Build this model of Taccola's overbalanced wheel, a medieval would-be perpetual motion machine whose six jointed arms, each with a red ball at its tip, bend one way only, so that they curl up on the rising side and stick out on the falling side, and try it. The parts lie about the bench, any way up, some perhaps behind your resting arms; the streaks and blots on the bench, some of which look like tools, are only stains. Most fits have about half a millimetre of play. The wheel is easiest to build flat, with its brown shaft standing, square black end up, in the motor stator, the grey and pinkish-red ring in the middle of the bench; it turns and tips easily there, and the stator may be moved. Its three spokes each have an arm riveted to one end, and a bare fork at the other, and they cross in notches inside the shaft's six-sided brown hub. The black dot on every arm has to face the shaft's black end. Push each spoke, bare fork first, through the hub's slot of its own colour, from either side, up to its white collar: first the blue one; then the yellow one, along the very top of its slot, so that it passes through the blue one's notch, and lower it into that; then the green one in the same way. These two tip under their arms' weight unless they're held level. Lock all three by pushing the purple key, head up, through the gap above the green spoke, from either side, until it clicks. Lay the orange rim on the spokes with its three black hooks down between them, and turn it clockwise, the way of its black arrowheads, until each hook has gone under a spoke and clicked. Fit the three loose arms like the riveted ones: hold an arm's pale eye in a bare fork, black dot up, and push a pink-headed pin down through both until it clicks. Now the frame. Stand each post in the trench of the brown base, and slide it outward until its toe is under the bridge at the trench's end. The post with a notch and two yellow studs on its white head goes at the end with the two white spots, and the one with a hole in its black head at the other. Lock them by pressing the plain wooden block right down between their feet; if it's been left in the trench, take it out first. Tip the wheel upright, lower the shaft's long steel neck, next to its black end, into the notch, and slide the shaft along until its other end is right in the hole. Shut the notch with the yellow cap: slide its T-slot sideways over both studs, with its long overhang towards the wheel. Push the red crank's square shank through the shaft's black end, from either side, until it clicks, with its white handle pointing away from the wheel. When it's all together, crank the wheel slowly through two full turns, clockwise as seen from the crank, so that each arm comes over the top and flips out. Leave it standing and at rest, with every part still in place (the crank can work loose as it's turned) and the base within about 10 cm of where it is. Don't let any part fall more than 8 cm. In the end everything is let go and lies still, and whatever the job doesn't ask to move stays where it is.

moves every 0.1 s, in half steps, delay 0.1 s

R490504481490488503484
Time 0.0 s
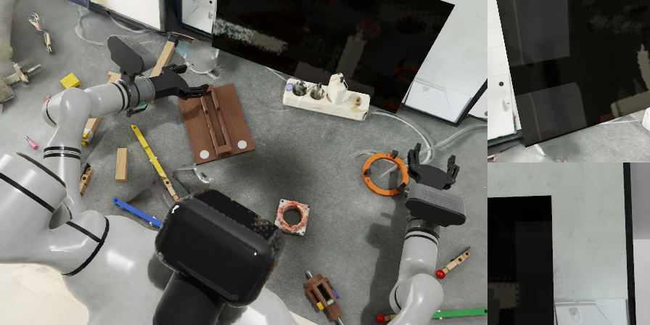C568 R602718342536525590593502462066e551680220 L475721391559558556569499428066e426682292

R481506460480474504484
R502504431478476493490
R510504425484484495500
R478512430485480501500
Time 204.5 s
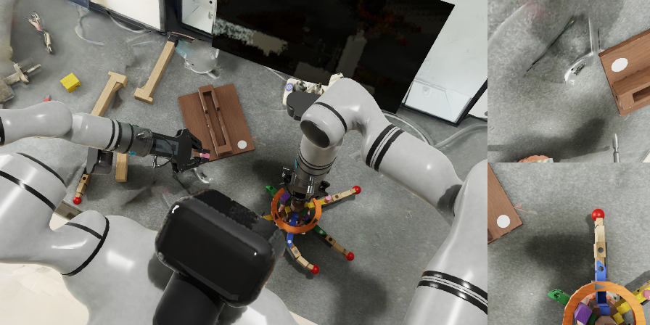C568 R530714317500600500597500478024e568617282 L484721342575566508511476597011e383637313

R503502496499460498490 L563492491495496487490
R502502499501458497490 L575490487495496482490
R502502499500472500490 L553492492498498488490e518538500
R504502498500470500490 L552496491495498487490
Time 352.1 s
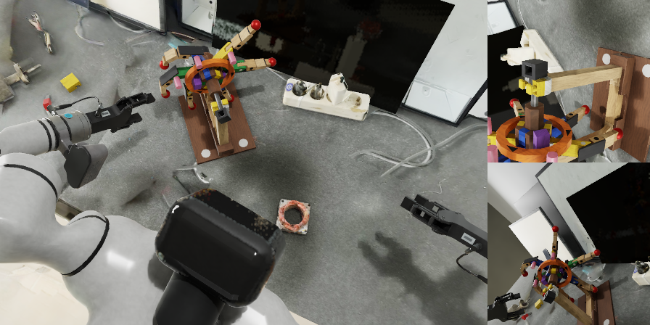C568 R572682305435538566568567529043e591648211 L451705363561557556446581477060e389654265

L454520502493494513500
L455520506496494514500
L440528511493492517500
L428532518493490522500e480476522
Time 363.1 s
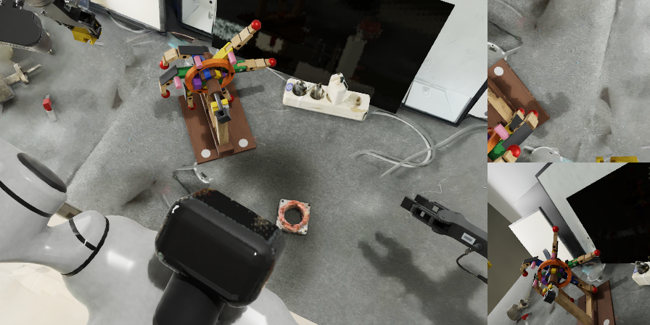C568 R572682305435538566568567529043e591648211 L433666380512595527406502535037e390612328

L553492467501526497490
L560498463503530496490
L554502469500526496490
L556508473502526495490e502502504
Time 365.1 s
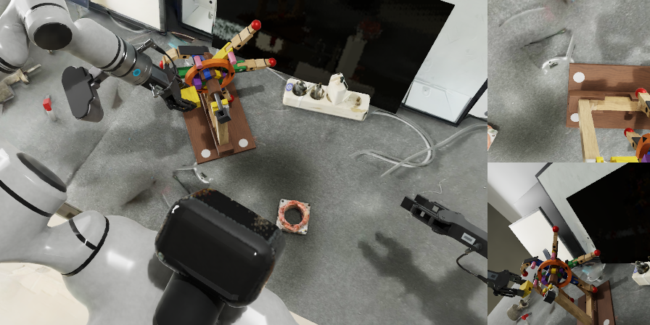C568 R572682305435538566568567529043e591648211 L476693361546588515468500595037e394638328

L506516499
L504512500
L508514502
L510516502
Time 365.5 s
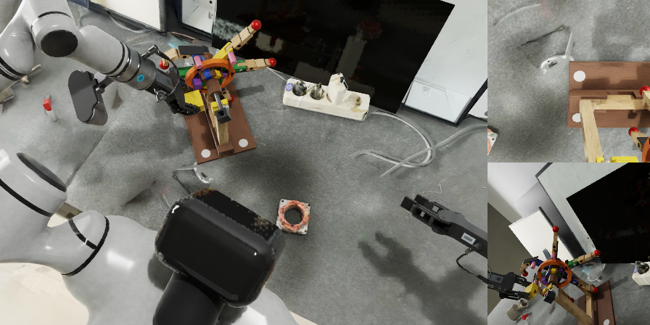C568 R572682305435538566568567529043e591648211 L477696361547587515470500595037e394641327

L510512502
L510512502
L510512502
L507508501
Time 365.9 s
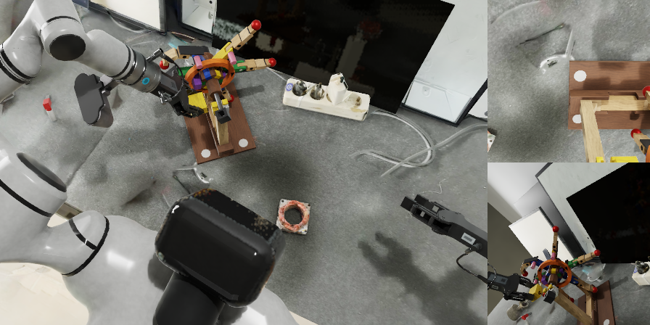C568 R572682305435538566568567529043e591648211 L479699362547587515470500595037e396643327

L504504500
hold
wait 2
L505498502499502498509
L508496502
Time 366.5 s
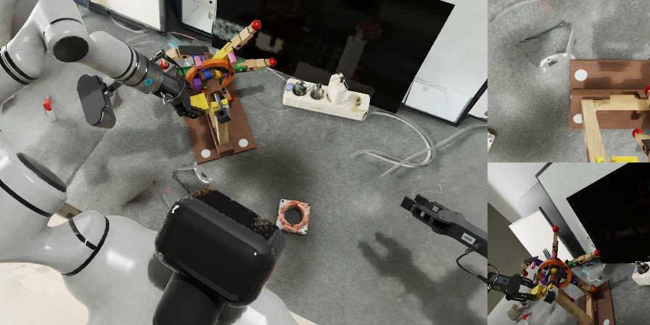C568 R572682305435538566568567529043e591648211 L480700362547587515470500595037e396644327

L513496502
L514498501
L513500502
L511502503
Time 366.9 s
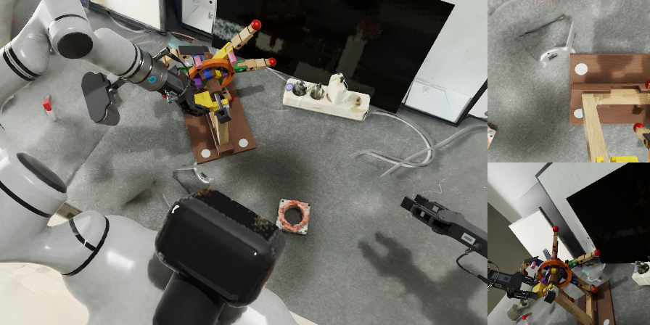C568 R572682305435538566568567529043e591648211 L482699362548587514471500596037e398644329

L513502502
L513502502
L514500501
L514500501
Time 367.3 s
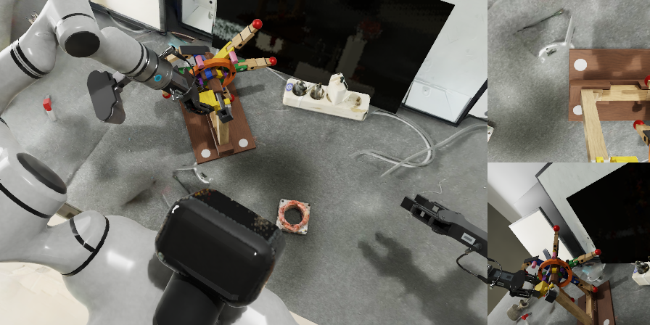C568 R572682305435538566568567529043e591648211 L484700363548587514471500596037e400644331

L512500501
L506502499
hold
hold
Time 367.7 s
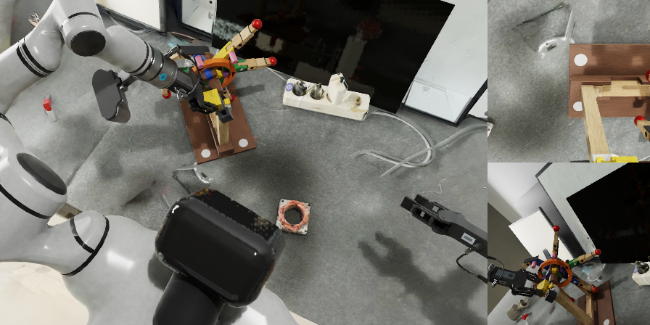C568 R572682305435538566568567529043e591648211 L486700364548587514471500596037e401644332

hold
L507500501
L513502502
L510502502
L508502502
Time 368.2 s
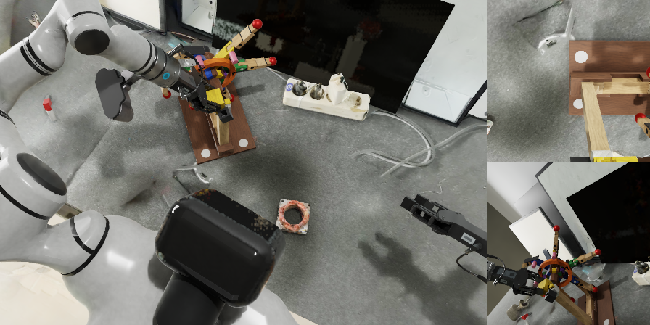C568 R572682305435538566568567529043e591648211 L487700364548587514471500596037e402645333

L511502503
L508502502
L508502502
L512502505
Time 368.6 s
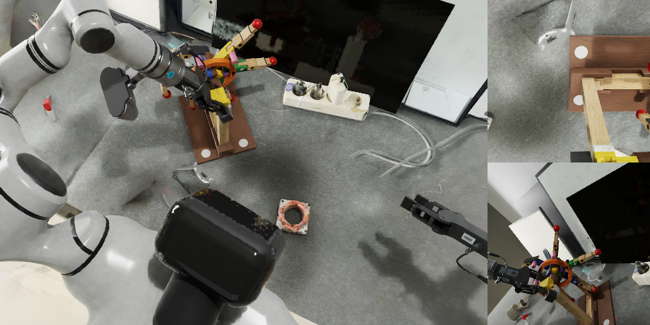C568 R572682305435538566568567529043e591648211 L489700365548587514471500596037e404645334

L509502504
hold
hold
hold
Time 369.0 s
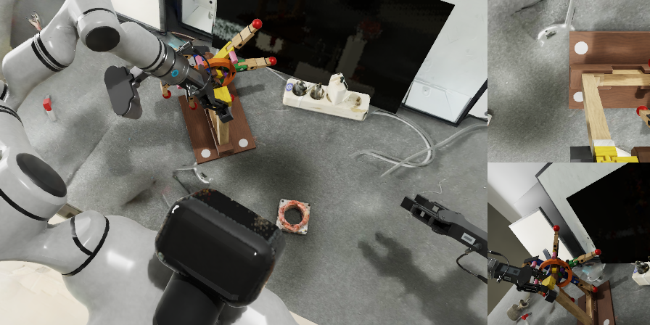C568 R572682305435538566568567529043e591648211 L491700366548587514471501596037e405645335

hold
L495502498
L489502497
L490502498498500501518
L493502499498500501518
L498498501500500500512
hold
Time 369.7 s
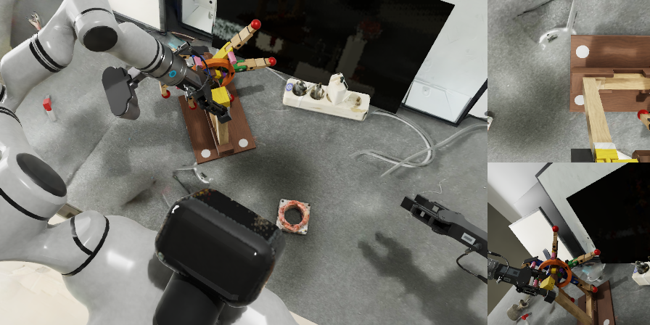C568 R572682305435538566568567529043e591648211 L490700365548587513471501596053e405645334

hold
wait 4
L484474495
L470448491
L462428493510506506495
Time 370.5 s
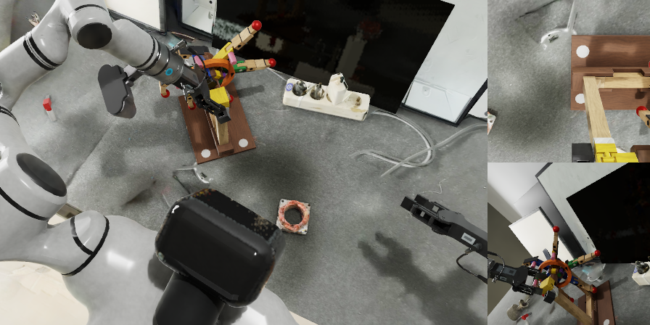C568 R572682305435538566568567529043e591648211 L488696364548586513471501596054e403642334

L460416494520514512495
L456418499525520516495
L449426502526520518495
L440438503526520520495
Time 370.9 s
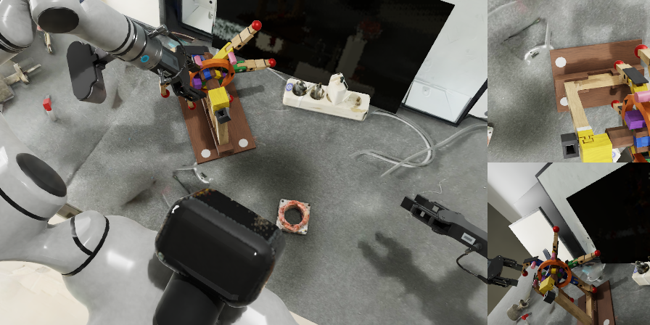C568 R572682305435538566568567529043e591648211 L480680363543588520483486598049e399630335

L436448503526520520495
L430464506523518522495
L428474509520516521495
L452486508514510513495
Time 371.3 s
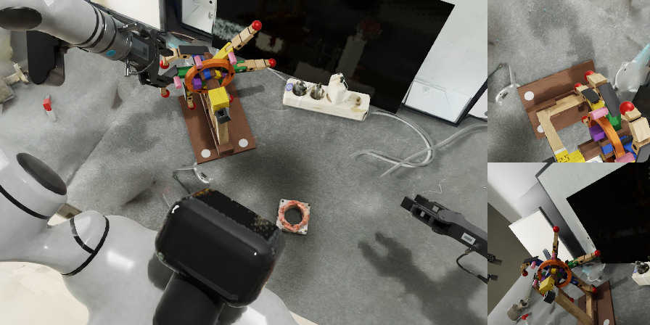C568 R572682305435538566568567529043e591648211 L467670364535589531501467594042e393621332

L451492510512508514495e476484472
L440488519516512517495e471486468
L442488519515510515495
L441498518512508514500
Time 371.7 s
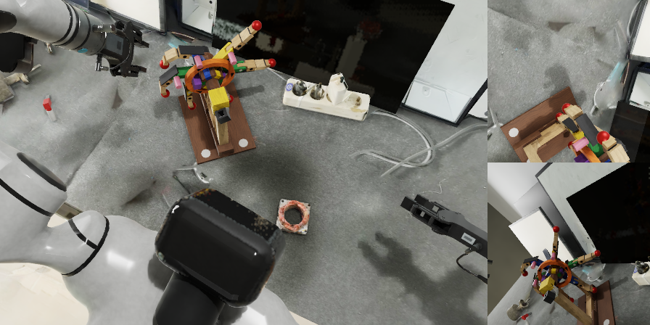C568 R572682305435538566568567529043e591648211 L456667367528588538513457589036e388618326

L434500522513510516500
L434504522511508517500
L434510522511508517500
L433512522511508517500
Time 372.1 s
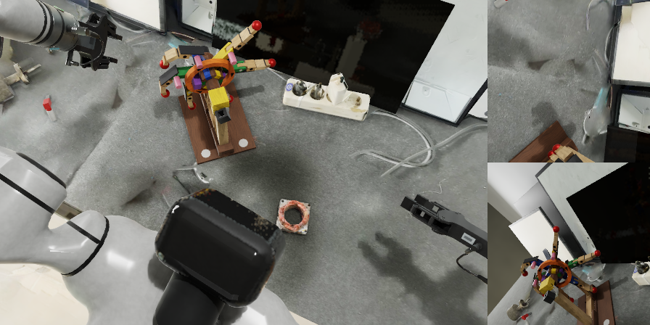C568 R572682305435538566568567529043e591648211 L443666372521587545527451583034e384621320

L429516520510508515500
L456512512506504508500
L458518511504502507500
L446522518509508513500
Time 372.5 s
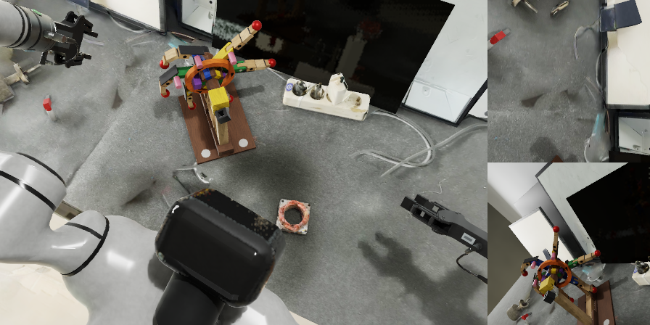C568 R572682305435538566568567529043e591648211 L433668375516586549535449578034e381625314

L432528518510506515500
L459520508505502509500
L461524507504502507500
L450532513508508511500
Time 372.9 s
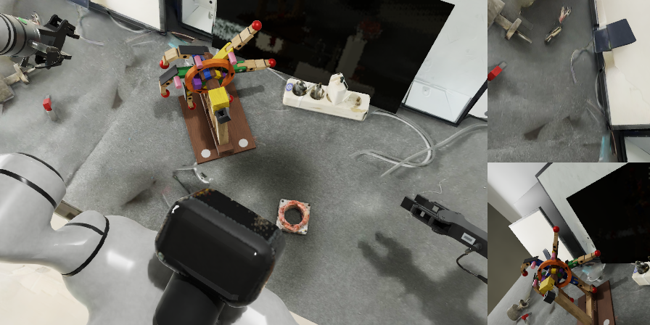C568 R572682305435538566568567529043e591648211 L421673378510584554546448572034e379632306

L438542511508506514500
L462528505504502507500e494516460
L465532503504500507500e498518458
L454542504507506512500
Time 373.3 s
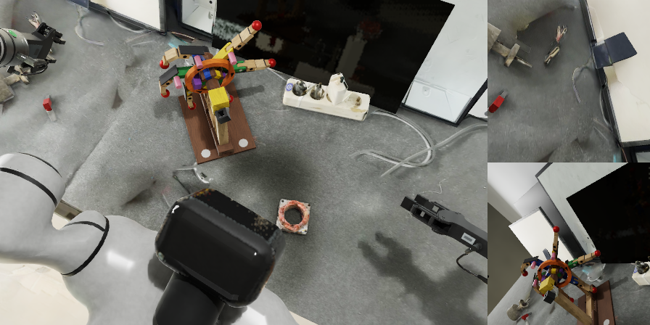C568 R572682305435538566568567529043e591648211 L412679380505582557554449567034e378637297

L446552501508506514500
L464534501506502506500
L470538495505502509500
L463550495508506514500
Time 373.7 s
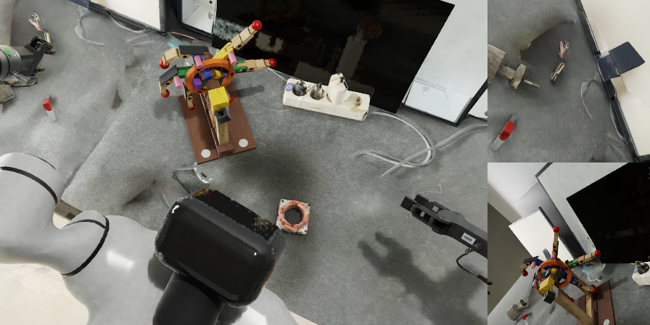C568 R572682305435538566568567529043e591648211 L404687381501579561562452562034e379643288

L459562488506506515500
L473540492505502509500
L478542489506502511500
L476554485507506517500
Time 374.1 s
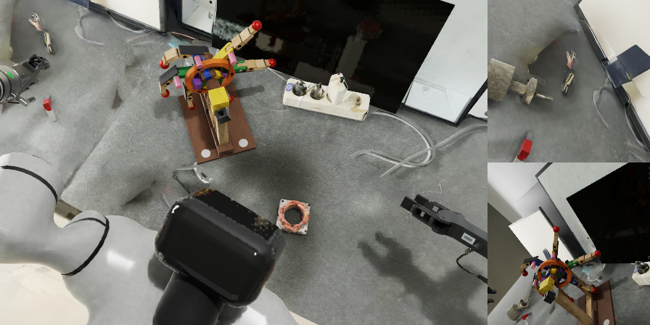C568 R572682305435538566568567529043e591648211 L397697379496576564570456557034e383650278

L474564477505506518500
L480560475508508523500
L483564468510510527500
L491544475507506517500
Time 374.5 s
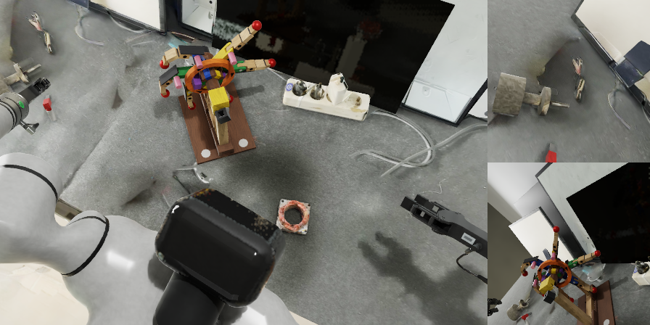C568 R572682305435538566568567529043e591648211 L393709375489572569581466548034e391657267

L482546487504502516500
L477558499505508522500
L479568495503508519500
L481564499505506518500
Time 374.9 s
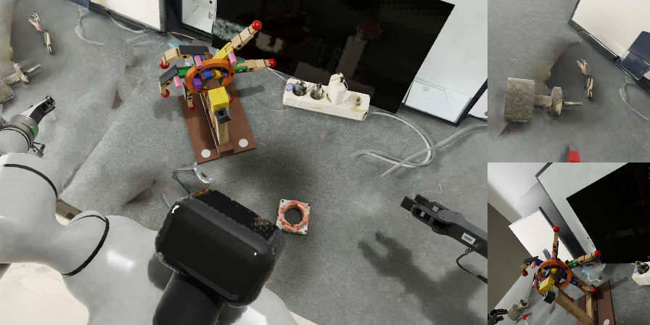C568 R572682305435538566568567529043e591648211 L390720373482567572588477543034e400663259

L482566500504506520500
L488566502503506519500
L496542505504504512500
L502536504502504508500e514512506
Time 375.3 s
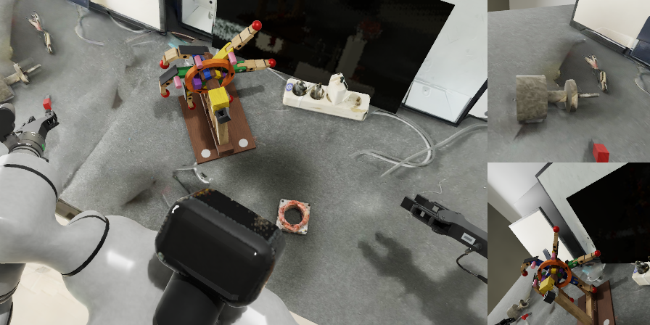C568 R572682305435538566568567529043e591648211 L385733373476562574592489538034e407668258

L501536502501506511500e513512507
L500534500501506511500
L504526503501502506500
L503522501500502504500
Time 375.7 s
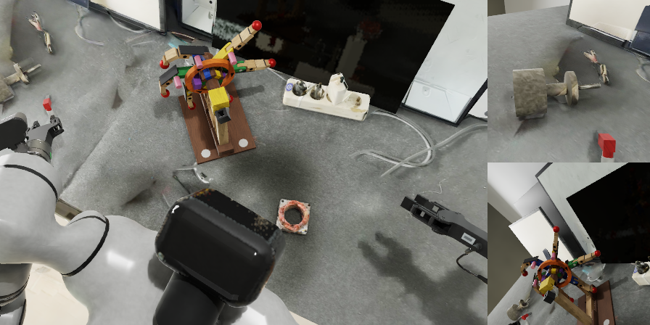C568 R572682305435538566568567529043e591648211 L384739373474560576593495536034e411670259

L504518503500502504500
L500516500500502504500
L504516503502502504500
L500516500
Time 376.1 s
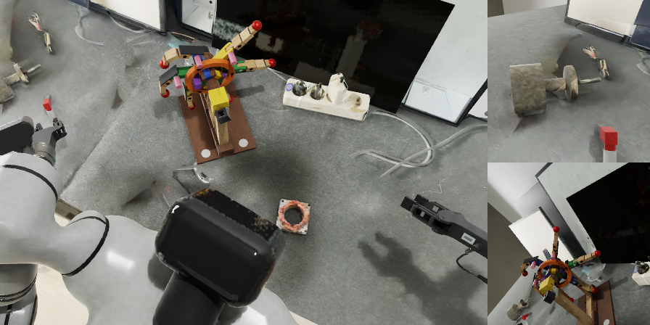C568 R572682305435538566568567529043e591648211 L384743373473559576594498534034e414672261

L504516500500502504500
L503510501
L505506502e495498503
Le491496500
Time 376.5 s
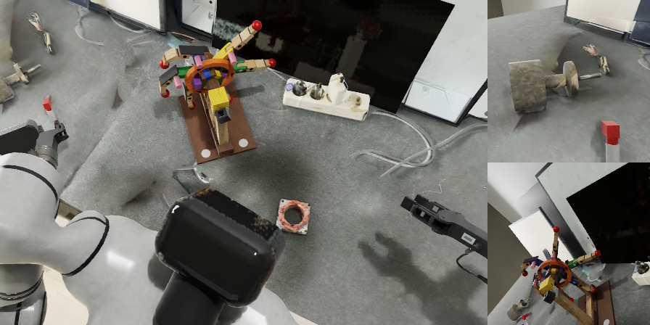C568 R572682305435538566568567529043e591648211 L384745373472558577594500534034e416674261

hold
L498502496
hold
hold
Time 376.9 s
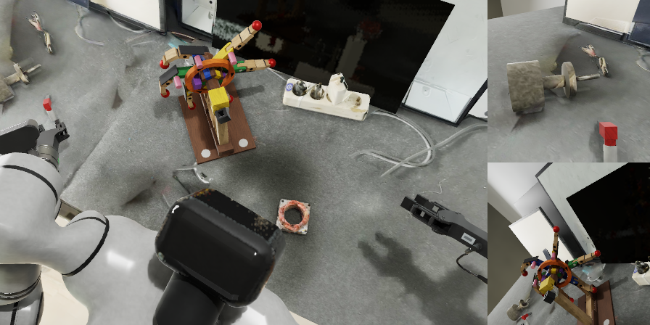C568 R572682305435538566568567529043e591648211 L385745373472558577594500534034e415674262

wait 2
L495498528
L488496550499500498500
L489490556
L490498544
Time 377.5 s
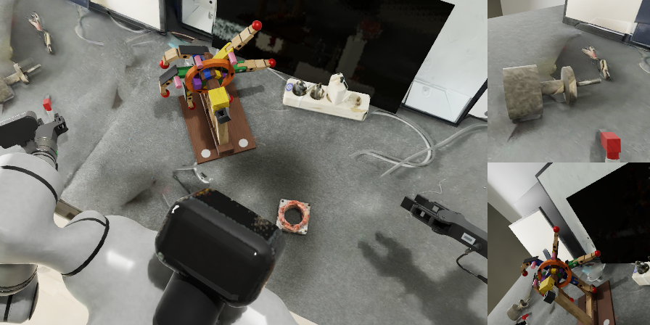C568 R572682305435538566568567529043e591648211 L383745379473559576594500534034e412674266

L492504536
L495504530
L497502524502498499500
L498500517
